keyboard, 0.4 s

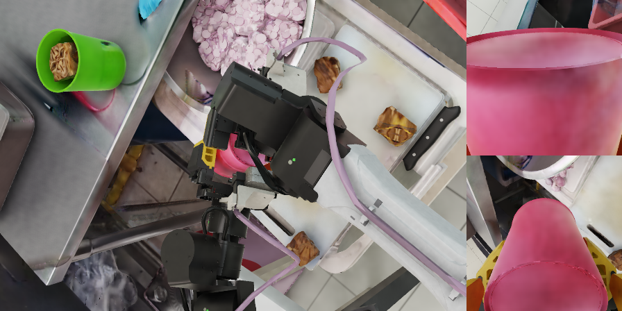R -413 712 -31, -74 65 -14, 67 71 -23, 93. L -451 745 -39, 3 28 96, 66 71 -23, 79. Camera 960, -53 85 -6, 85 53 0

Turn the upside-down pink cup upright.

R> a1 s1 x39 L> x41
